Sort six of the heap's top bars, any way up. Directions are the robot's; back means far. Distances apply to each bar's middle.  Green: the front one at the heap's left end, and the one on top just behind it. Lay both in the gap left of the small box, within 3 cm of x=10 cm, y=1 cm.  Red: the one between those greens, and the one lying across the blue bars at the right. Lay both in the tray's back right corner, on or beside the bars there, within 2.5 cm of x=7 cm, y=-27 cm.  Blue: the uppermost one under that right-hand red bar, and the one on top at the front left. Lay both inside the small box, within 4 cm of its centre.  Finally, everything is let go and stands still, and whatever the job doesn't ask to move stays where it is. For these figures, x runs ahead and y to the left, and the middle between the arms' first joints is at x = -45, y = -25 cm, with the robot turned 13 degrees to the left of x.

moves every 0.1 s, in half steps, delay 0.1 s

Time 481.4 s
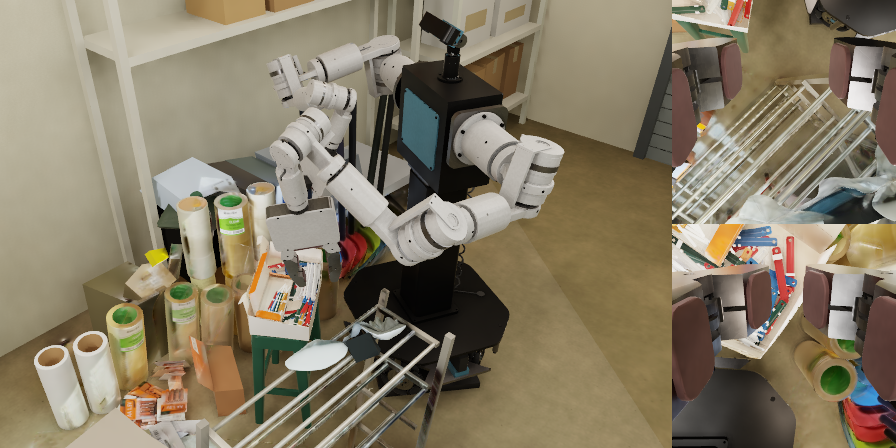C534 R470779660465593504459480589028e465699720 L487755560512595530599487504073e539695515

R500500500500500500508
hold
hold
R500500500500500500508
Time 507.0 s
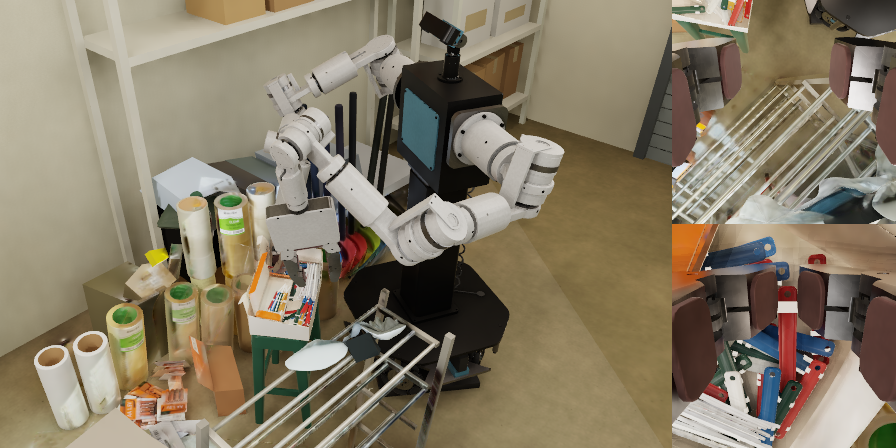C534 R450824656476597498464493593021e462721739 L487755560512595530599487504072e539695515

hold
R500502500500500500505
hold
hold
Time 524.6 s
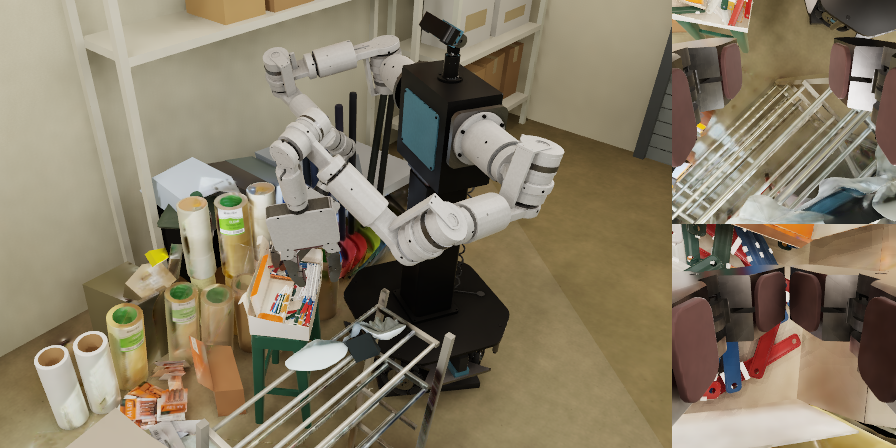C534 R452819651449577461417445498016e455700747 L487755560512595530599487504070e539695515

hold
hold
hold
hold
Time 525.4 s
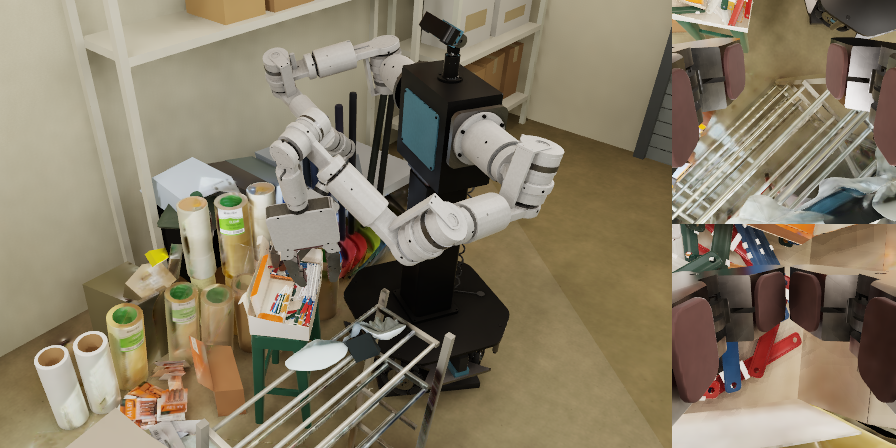C534 R452819651449577461417445498016e455700748 L487755560512595530599487504070e539695515

hold
hold
hold
hold
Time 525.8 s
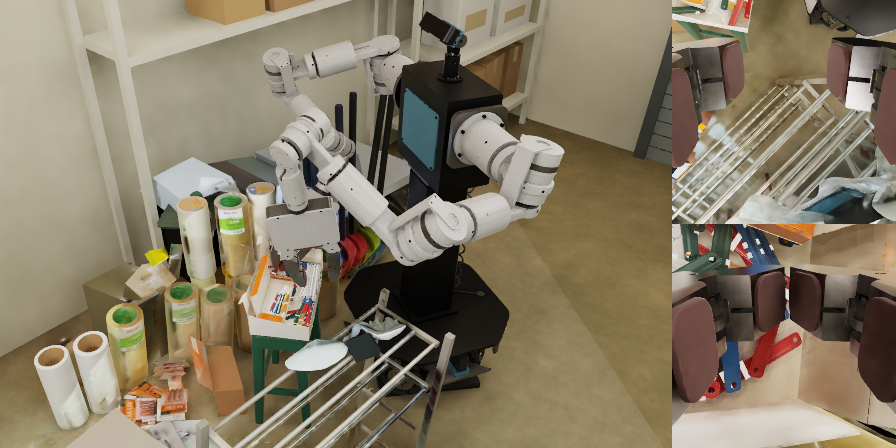C534 R452819651449577461417445498016e455700748 L487755560512595530599487504071e539695515

hold
hold
hold
hold
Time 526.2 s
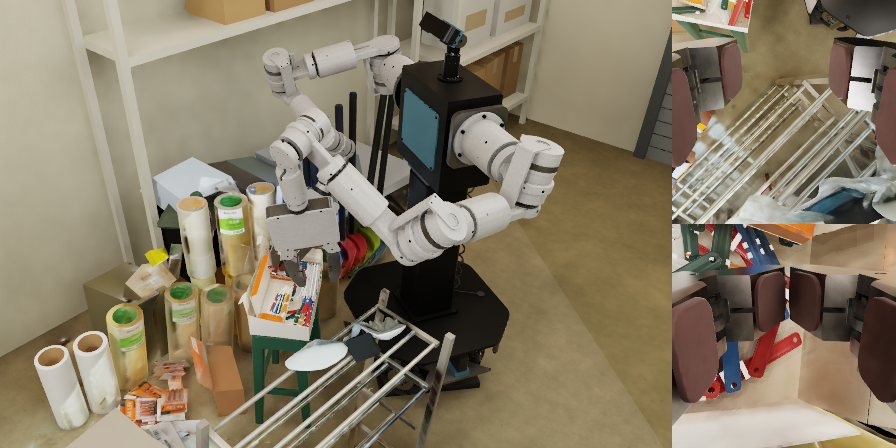C534 R452819651449577461417445498016e455700748 L487755560512595530599487504073e539695515

hold
hold
hold
hold
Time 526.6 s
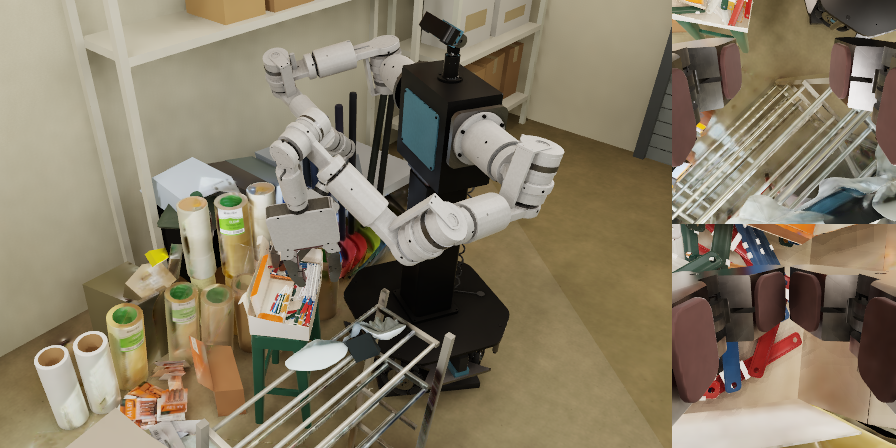C534 R452819651449577461417445498016e455700748 L487755560512595530599487504073e539695515

hold
R498496501500500500517
R497494499500500500517
R504478500500506487505
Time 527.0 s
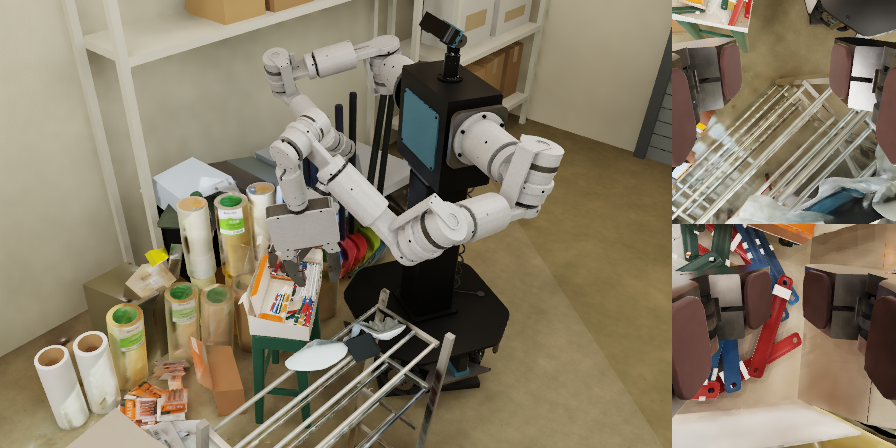C534 R451819651449577461417445498031e454699748 L487755560512595530599487504072e539695515

R512462501500510471500e489430538
R505460497500512467500e490428540
R499468498503514470507
R504476498507516468500
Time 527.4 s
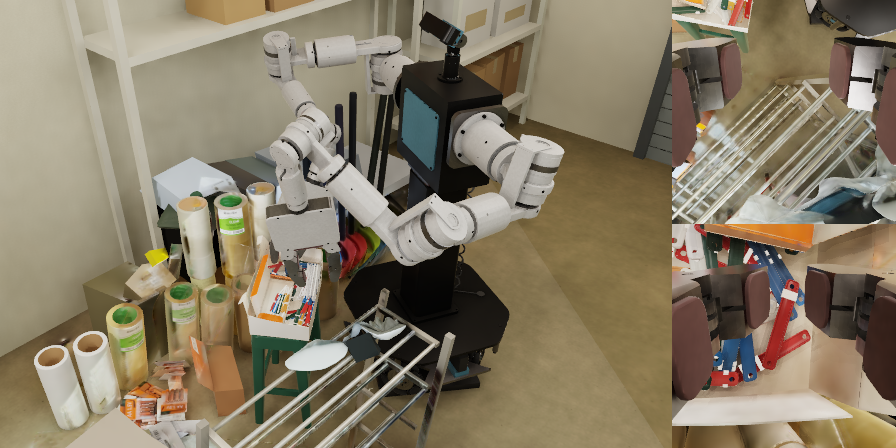C534 R455813651464587465407462503033e453690754 L487755560512595530599487504071e539695515

R508482498510516469500
R505488497507514477508
R505494497505508487500
R505496497504506489500
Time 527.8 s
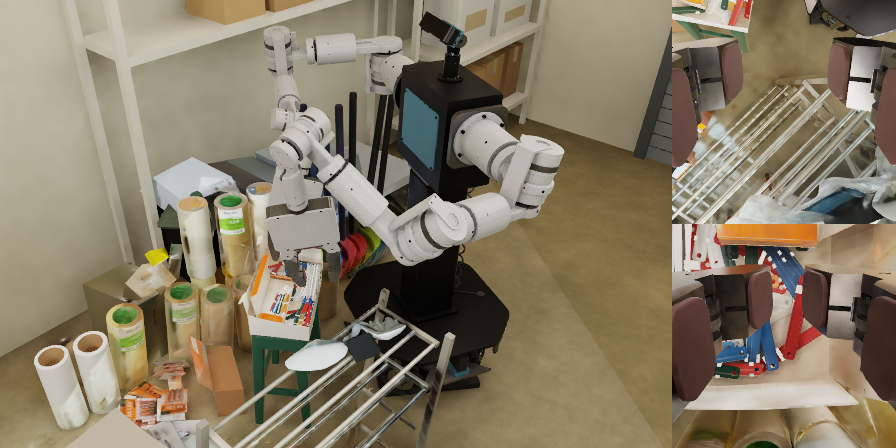C534 R456810651478594473403480510028e453687755 L487755560512595530599487504070e539695515

R505496497505506491507
R505496497503504492500
R505498497503504492500
R502498499504504494505
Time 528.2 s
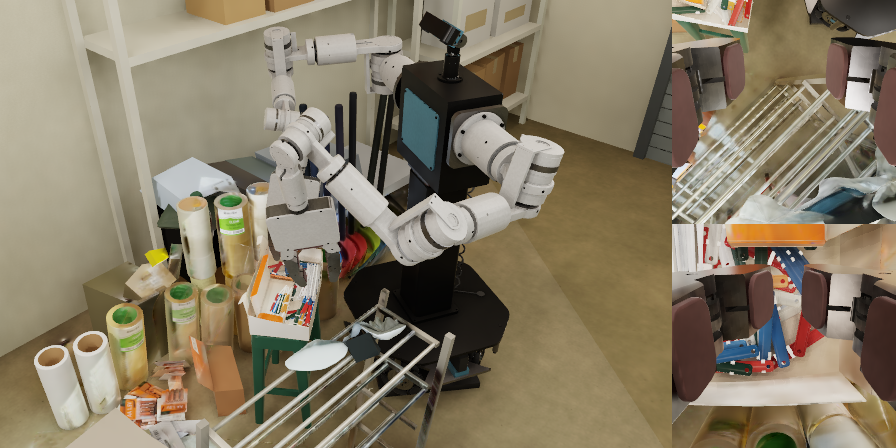C534 R457809651483596477402486513031e453688753 L487755560512595530599487504070e539695515

R508492498508508485500
R516486497515512475506
R508490494510508484500
R502498495
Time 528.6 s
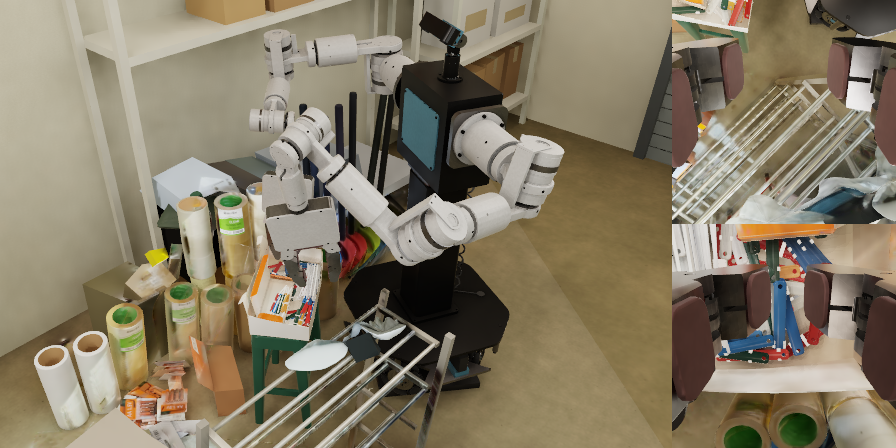C534 R459808651494599484402496518029e454688749 L487755560512595530599487504072e539695515

R500500500500500500506
hold
hold
R500500500500500500506
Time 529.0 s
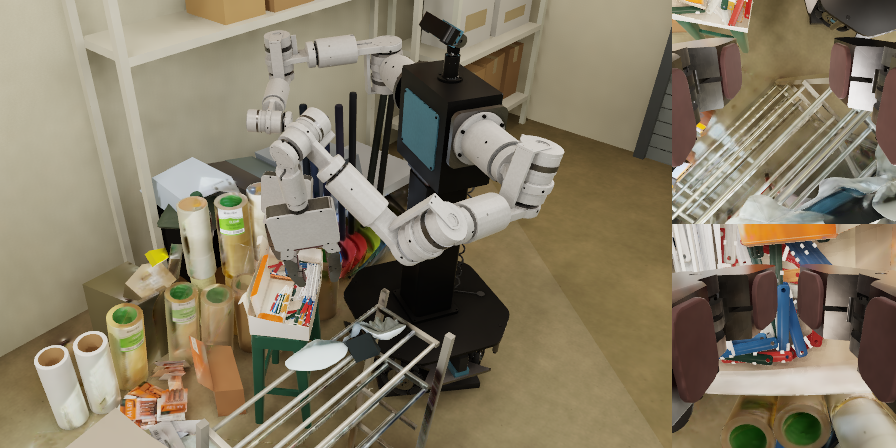C534 R459807650494599485402497519029e454689747 L487755560512595530599487504073e539695515

hold
hold
R500500500500500500506
hold
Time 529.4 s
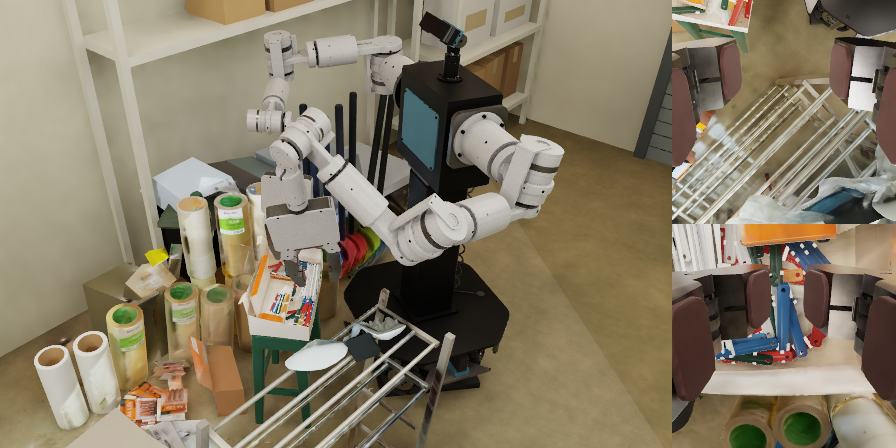C534 R459807650494599485402497519033e454689747 L487755560512595530599487504072e539695515

hold
R500500500500500500506
hold
hold
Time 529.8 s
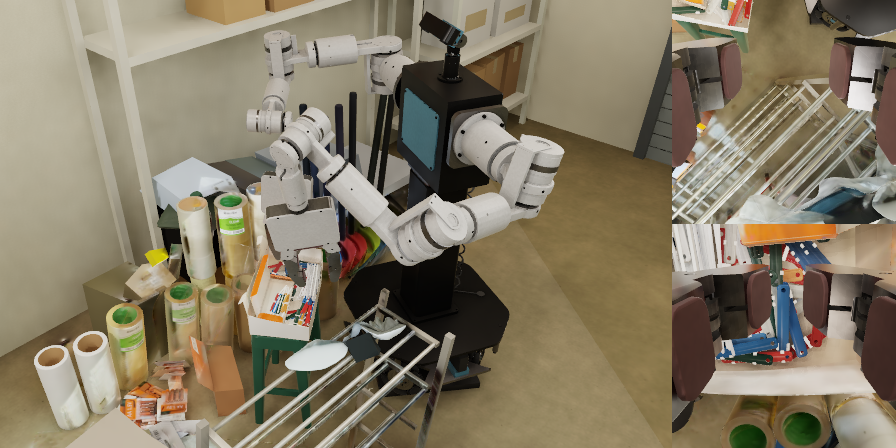C534 R459807650494599485402497519028e454689747 L487755560512595530599487504071e539695515

R500500500500500500508
hold
hold
R500500500500500500508
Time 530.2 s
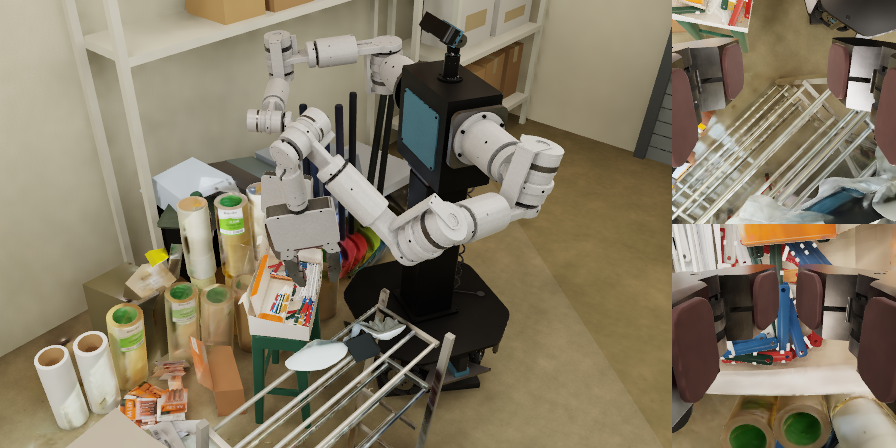C534 R459807650494599485402497519029e454689747 L487755560512595530599487504070e539695515

hold
hold
R500500500500500500508
L500500500500500500505
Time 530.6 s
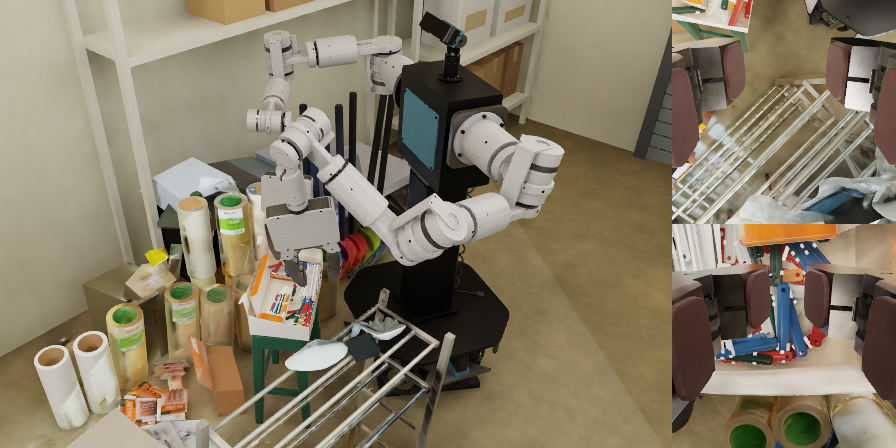C534 R459807650494599485402497519032e454689747 L487755560512595530599487504070e539695515

hold
R500500500500500500506
hold
hold
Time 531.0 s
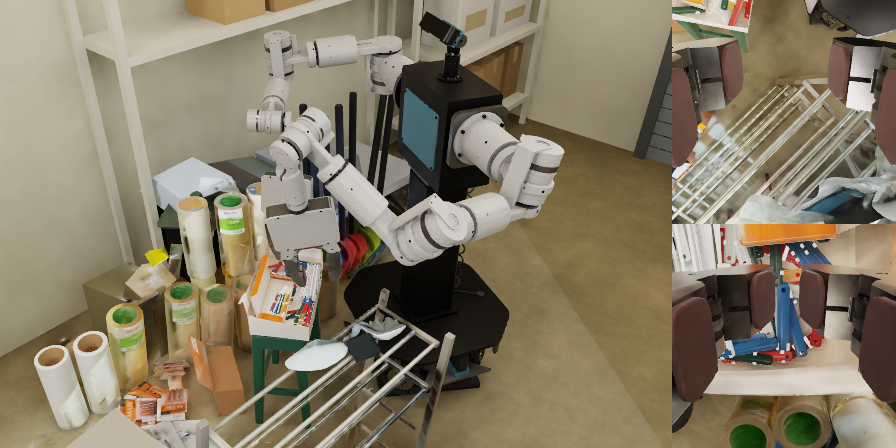C534 R459807650494599485402497519029e454689747 L487755560512595530599487504072e539695515

R500500500500500500505
hold
R500500500500500500506
hold
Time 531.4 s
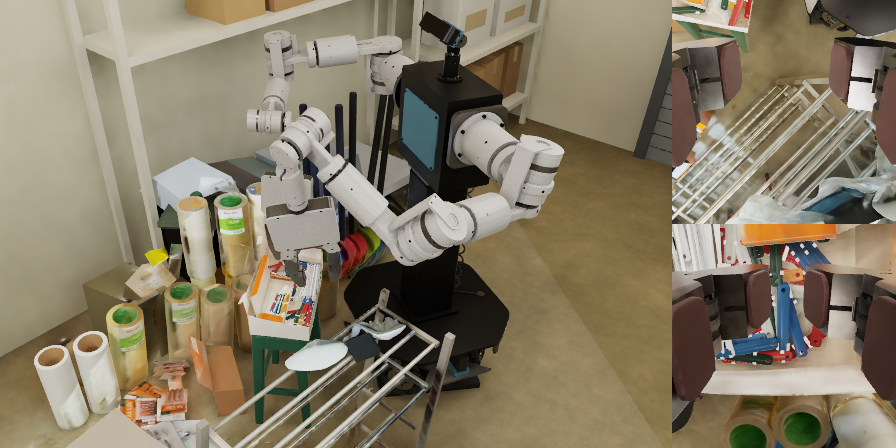C534 R459807650494599485402497519033e454689747 L487755560512595530599487504073e539695515

hold
R500500500500500500506
hold
hold
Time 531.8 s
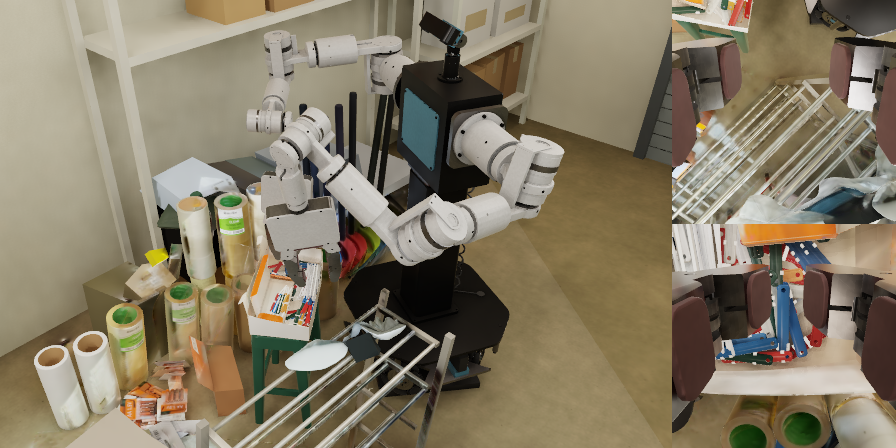C534 R459807650494599485402497519028e454689747 L487755560512595530599487504072e539695515

R500500500500500500507
hold
hold
R500500500500500500508
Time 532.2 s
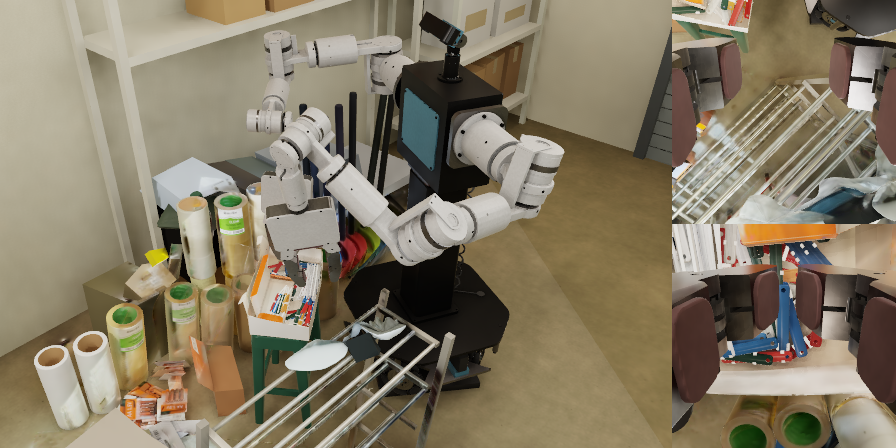C534 R459807650494599485402497519028e454689747 L487755560512595530599487504071e539695515

hold
hold
R500500500500500500508
hold
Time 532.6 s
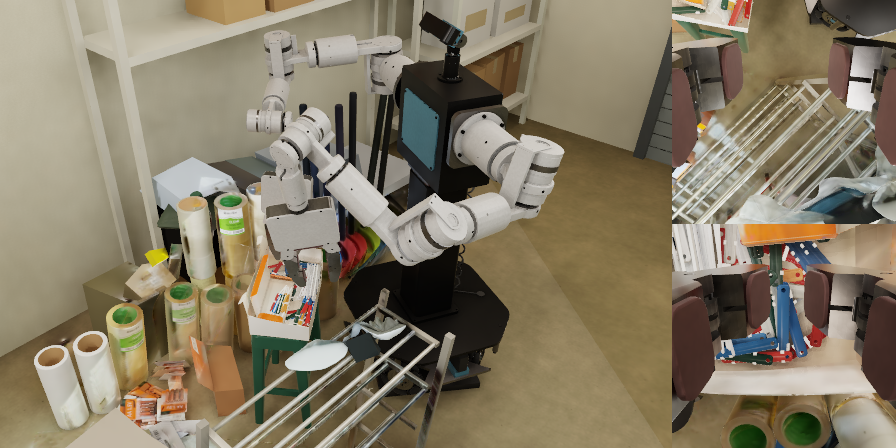C534 R459807650494599485402497519033e454689747 L487755560512595530599487504070e539695515

hold
R500500500500500500507
hold
hold
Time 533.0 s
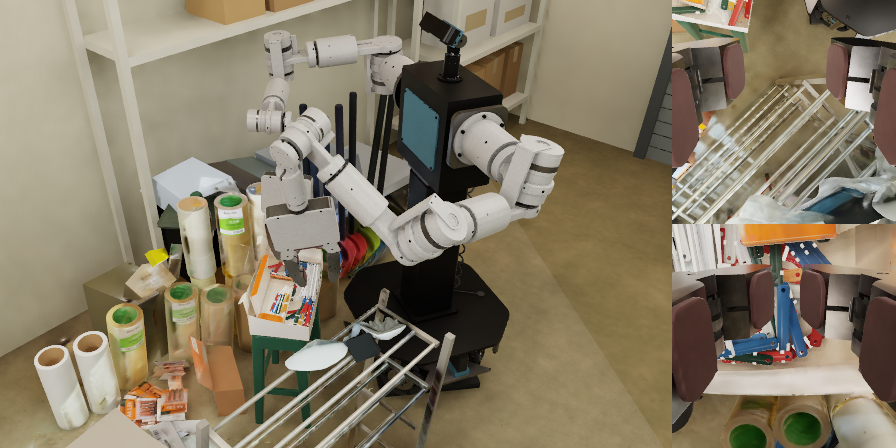C534 R459807650494599485402497519029e454689747 L487755560512595530599487504070e539695515

R500500500500500500506
hold
hold
R500500500500500500506
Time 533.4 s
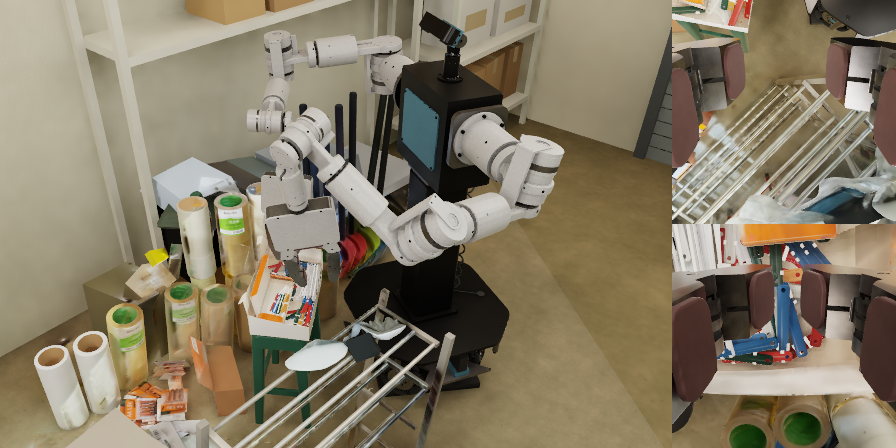C534 R459807650494599485402497519031e454689747 L487755560512595530599487504070e539695515

hold
hold
R500500500500500500505
hold
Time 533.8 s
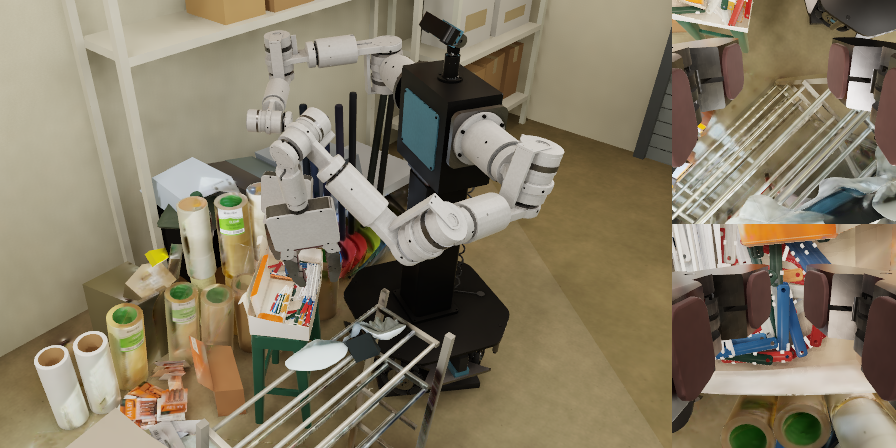C534 R459807650494599485402497519030e454689747 L487755560512595530599487504072e539695515

R500500500500500500505
hold
hold
R500500500500500500506
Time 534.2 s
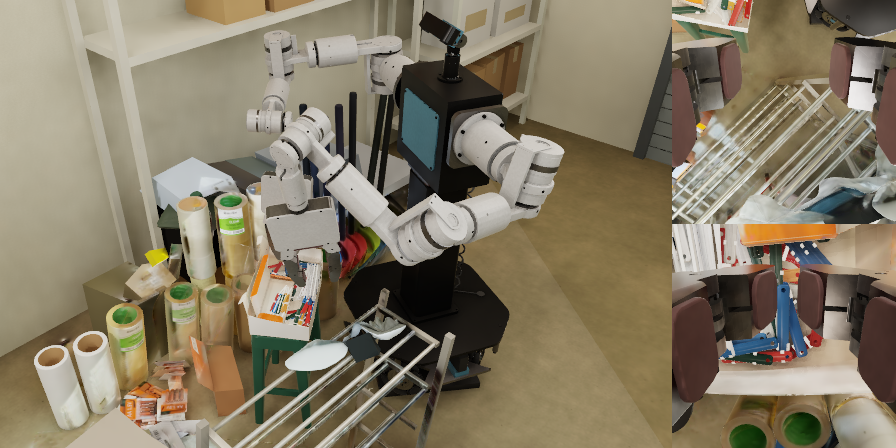C534 R459807650494599485402497519029e454689747 L487755560512595530599487504073e539695515

hold
hold
R500500500500500500506
hold
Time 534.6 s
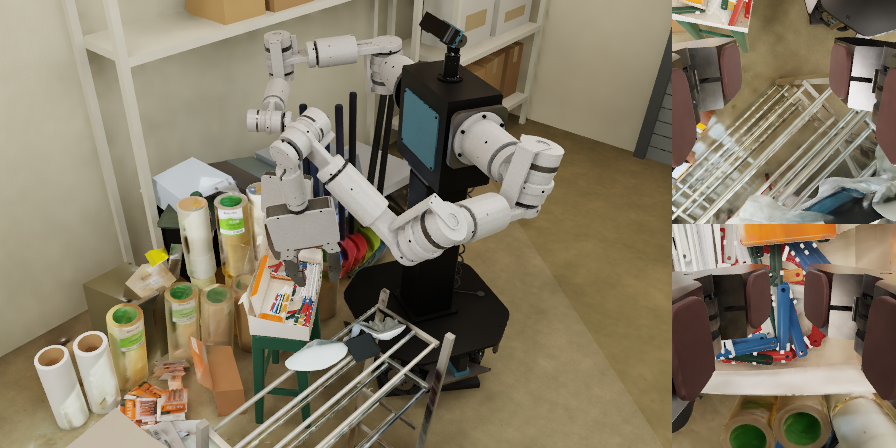C534 R459807650494599485402497519033e454689747 L487755560512595530599487504072e539695515

hold
R500500500500500500507
hold
hold
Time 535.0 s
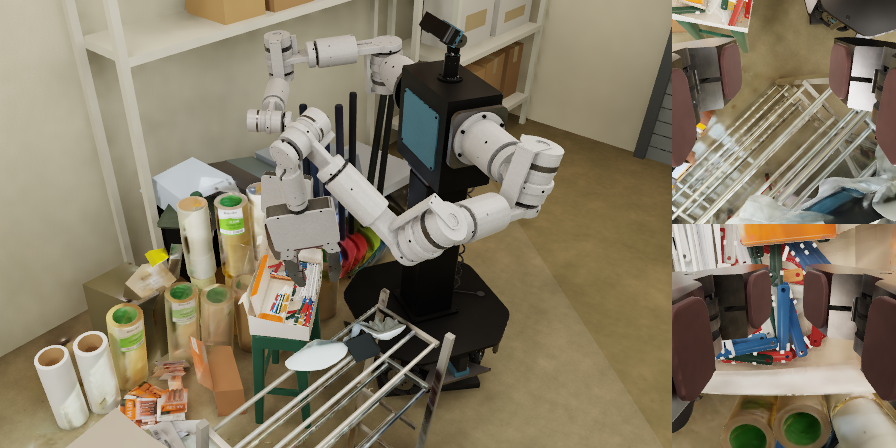C534 R459807650494599485402497519028e454689747 L487755560512595530599487504071e539695515

R502500499500500500507
hold
hold
R500500500500500500508
